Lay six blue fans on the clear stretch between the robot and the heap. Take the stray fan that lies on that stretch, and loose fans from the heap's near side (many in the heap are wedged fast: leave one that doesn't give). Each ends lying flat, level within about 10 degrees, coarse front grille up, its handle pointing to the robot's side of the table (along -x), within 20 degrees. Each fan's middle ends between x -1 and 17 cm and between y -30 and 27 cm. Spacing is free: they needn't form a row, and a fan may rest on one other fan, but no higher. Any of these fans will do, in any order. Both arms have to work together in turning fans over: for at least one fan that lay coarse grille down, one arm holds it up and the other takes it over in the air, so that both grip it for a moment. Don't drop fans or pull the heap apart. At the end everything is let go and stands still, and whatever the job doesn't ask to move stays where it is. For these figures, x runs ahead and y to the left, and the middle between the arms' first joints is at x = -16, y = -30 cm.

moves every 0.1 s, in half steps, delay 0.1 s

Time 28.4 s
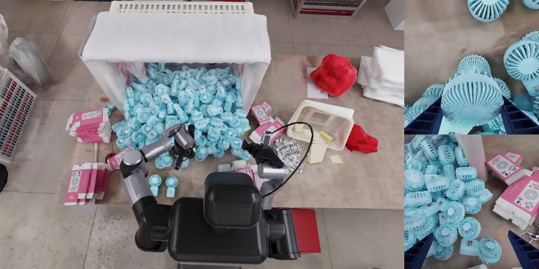C566 R576775365491560579589541479104e574768261 L479808350499599487404502526070e432724314

R506500502492560577500 L526470497493490470490
R502502500492558577500 L526470499493490472490
R502502500492560578500e509502484 L528470499493490472490
R502504498492560578500e513502477 L526470499495490472490
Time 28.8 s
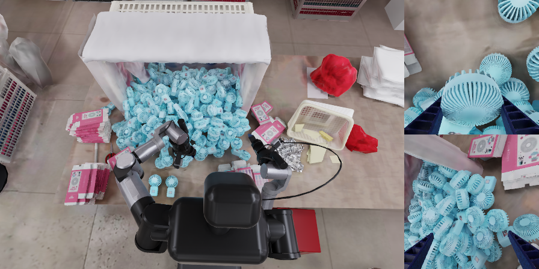C566 R576774365492560580532577445104e574769259 L485802349521596481405525520070e427723311

R502504498492558577500 L524470499495490472490
R500502498492558577500 L526470497495490470490
R502502498492560577500e509500476 L526470499495490470490
R502502498492558577500e513500473 L524470499495490472490
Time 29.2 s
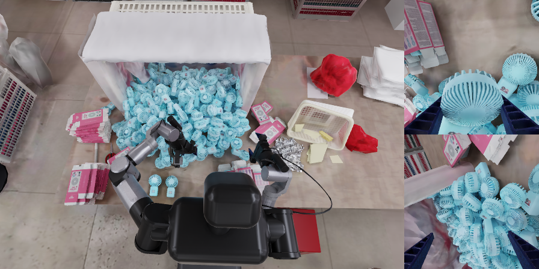C566 R576775365492560579467574441104e574769256 L491796348540589480411543513070e423724308

R500502498492558577500 L526468499495490470490
R498500500494558576500 L524470499495490470490e489526477
R496500500494558576500e505500478 L524472499495490472490e491528476
R500502498492558577500e511500481 L528470497495492470490
